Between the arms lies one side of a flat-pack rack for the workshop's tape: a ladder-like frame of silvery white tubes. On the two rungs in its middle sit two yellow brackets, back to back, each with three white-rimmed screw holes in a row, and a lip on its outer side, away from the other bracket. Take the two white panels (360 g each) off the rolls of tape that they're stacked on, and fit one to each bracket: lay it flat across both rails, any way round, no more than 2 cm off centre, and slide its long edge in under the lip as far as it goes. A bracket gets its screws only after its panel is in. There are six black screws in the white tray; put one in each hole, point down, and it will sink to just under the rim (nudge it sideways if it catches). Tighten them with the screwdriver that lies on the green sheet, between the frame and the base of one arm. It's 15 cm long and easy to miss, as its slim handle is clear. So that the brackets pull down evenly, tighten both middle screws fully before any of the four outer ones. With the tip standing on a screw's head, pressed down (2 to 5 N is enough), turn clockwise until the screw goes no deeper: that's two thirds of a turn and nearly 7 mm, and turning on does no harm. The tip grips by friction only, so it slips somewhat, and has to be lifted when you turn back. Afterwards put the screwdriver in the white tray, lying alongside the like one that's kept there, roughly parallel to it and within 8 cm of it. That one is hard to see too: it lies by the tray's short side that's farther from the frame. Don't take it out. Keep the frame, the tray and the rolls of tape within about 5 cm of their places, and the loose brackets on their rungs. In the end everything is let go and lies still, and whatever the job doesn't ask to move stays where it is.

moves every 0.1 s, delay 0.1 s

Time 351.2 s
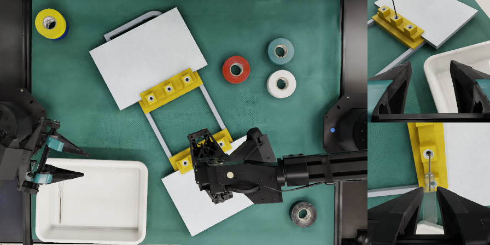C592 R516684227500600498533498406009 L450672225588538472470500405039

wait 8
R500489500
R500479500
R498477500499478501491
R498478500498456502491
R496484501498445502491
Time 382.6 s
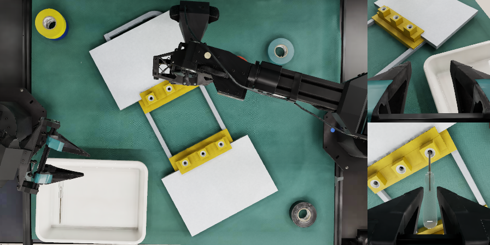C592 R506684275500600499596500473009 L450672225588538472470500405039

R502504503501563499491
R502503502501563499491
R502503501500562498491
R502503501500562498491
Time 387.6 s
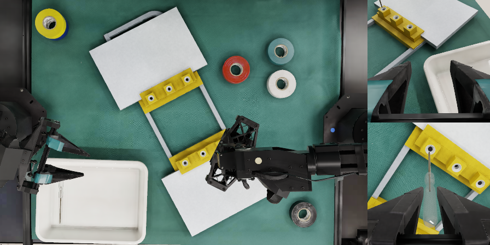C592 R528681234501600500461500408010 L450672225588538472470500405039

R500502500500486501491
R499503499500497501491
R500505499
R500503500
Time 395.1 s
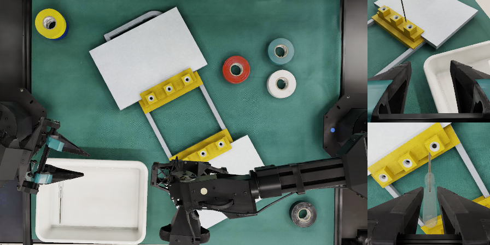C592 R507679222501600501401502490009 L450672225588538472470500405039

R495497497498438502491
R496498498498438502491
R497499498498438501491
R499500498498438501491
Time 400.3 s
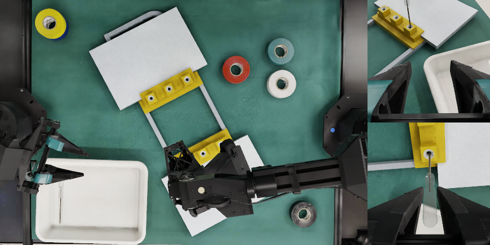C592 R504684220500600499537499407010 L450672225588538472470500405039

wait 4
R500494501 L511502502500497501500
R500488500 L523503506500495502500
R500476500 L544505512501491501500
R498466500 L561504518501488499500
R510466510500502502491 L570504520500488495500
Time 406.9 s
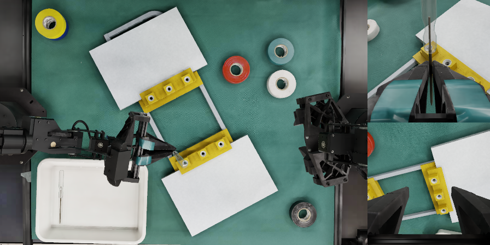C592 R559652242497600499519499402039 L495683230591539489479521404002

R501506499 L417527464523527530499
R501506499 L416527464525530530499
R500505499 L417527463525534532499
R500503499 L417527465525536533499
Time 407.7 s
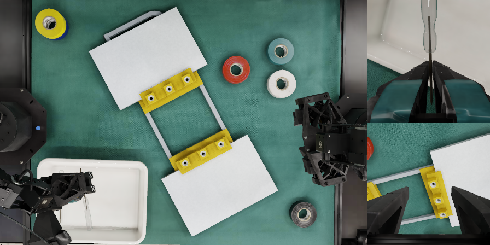C592 R560653242499600499519499402039 L442691207527595482406522472002

L463533487520523520499
L477543492513515513499
L488553497508507508499
L492560501505503505499
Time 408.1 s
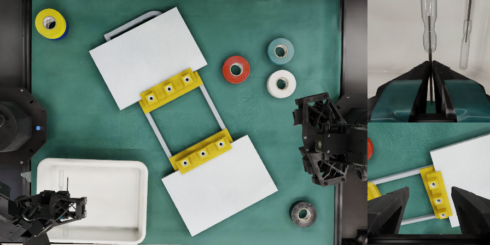C592 R560653242500600499519499402039 L432699201506600497400506501002

L492551505504501504499
L492538506504501504499
L491527507504501504499
L490522508504501504499
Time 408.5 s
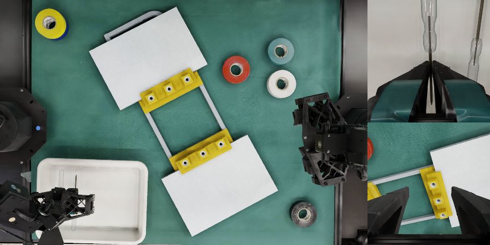C592 R560653242500600499519499402039 L433713200505600497400506502002

L490517508504501504499
L490514508504501504499
L490512508504501504499
L490512508504501504499
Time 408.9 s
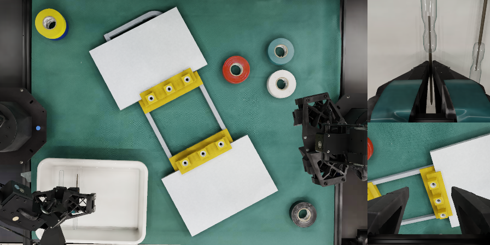C592 R560653242500600499519499402039 L433714200506600497400506502002

L490511508504501505499
L490511507504501504499
L493508507504501503499
L496505504502500502499
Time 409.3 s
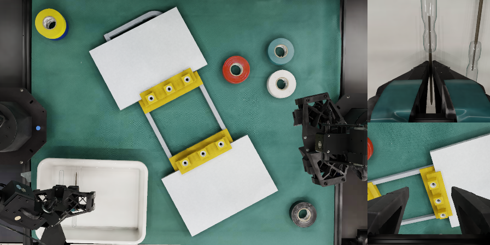C592 R560653242500600499519499402039 L431716201503600499400503502002

L497503502
L498502501
L500500500
hold
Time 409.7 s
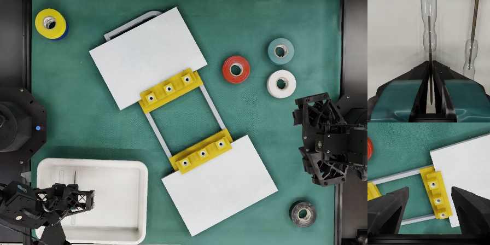C592 R560653242500600499519499402039 L430717202502600500400502503002

hold
L500500500500500500521
L500500500500500500521
L500500500500500500514
hold
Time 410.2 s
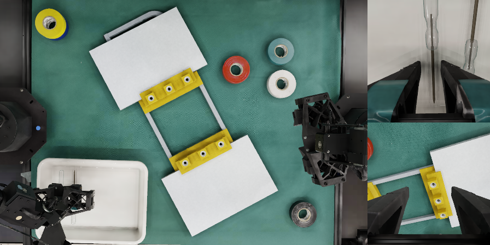C592 R560653242500600499519499402039 L430717202502600500400502503021

hold
hold
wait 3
L500490500
L500480500
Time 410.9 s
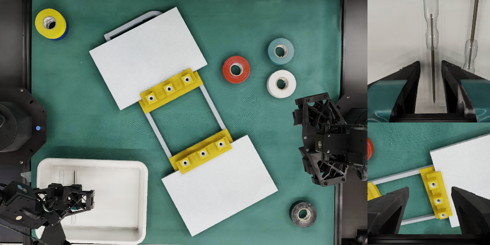C592 R560653242500600499519499402039 L430717202502600501400502503021

L501461498
L504447495
L505440494
L504439495
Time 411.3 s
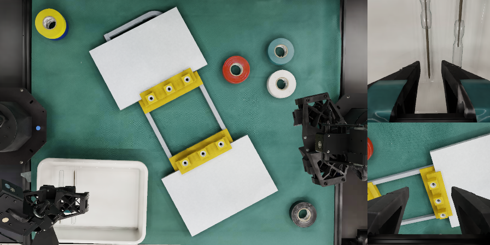C592 R560653242500600499519499402039 L429703203500600502400500503021

L504448495
L504457495
L504474495
L504485495
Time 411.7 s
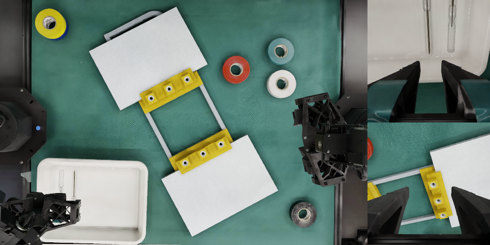C592 R560653242500600499519499402039 L429689203500600502400500503021

L504491495
L505492495
L504493495
L503495497
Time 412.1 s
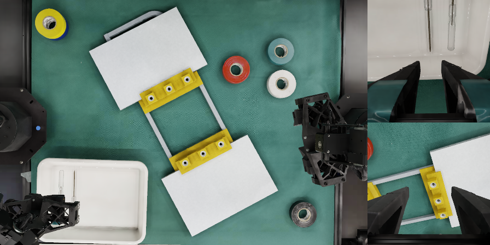C592 R560653242500600499519499402039 L430688202501600502400501503021

L502497497
L501498498
hold
hold
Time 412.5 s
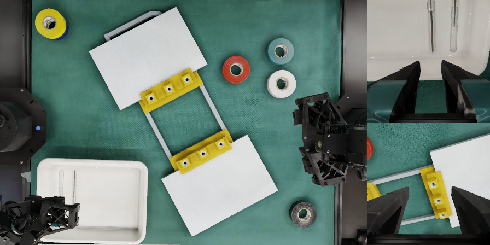C592 R560653242500600499519499402039 L430687201502600501400502503021

hold
hold
hold
hold
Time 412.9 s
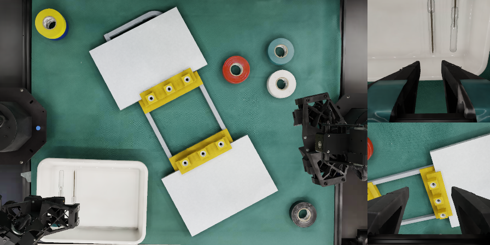C592 R560653242500600499519499402039 L430687201502600501400502503021

hold
hold
hold
hold
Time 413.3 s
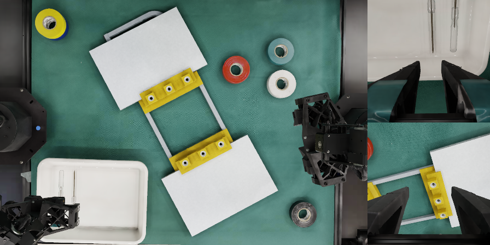C592 R560653242500600499519499402039 L430687201502600501400502503021

hold
hold
hold
hold
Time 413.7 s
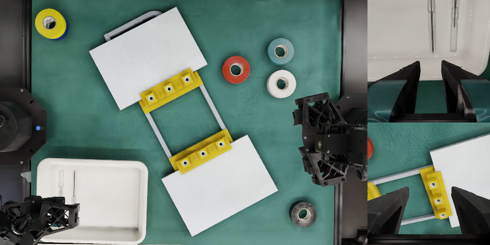C592 R560653242500600499519499402039 L430687201502600501400502503021

done
